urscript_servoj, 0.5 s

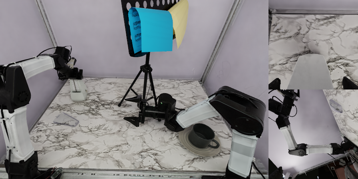R joints 49 110 48 61 -34 117, 254 31 169, 12 99 -2, -47 4 -88, 93. L joints -1 116 102 -40 -1 -2, 529 389 154, 59 1 -81, 1 -100 0, 93. Camera -161 -4 633, 77 0 -64, 2 -100 2
servoj([0.8636, 1.9220, 0.8389, 1.0578, -0.5997, 2.0468]) # right
rq_move(1) # right
servoj([-0.0152, 2.0237, 1.7723, -0.6938, -0.0186, -0.0375]) # left
rq_move(3) # left

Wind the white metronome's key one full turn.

rq_move(0) # right
servoj([-0.0147, 1.9785, 1.7692, -0.7758, -0.0231, -0.0335]) # left
rq_move(1) # left
